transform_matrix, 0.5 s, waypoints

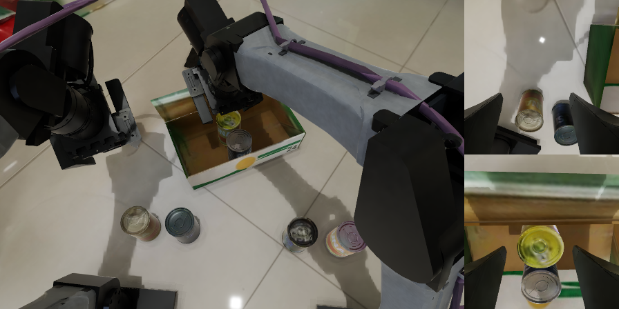R 382 63 104, 42 19 -89, 46 -89 2, 72. L 249 245 166, 37 20 -91, 47 -88 0, 72. Camera 50 4 577, 44 7 -90, 8 -100 -4
right matrix: 0.784 0.456 0.422 0.382 0.413 -0.890 0.194 0.063 0.464 0.022 -0.886 0.104; gripper: 0.072
left matrix: 0.801 0.473 0.368 0.249 0.429 -0.881 0.200 0.245 0.418 -0.002 -0.908 0.166; gripper: 0.072

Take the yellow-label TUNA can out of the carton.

right matrix: 0.802 0.472 0.366 0.376 0.433 -0.881 0.189 0.059 0.412 0.007 -0.911 0.070
left matrix: 0.802 0.474 0.362 0.249 0.428 -0.880 0.206 0.245 0.416 -0.010 -0.909 0.166
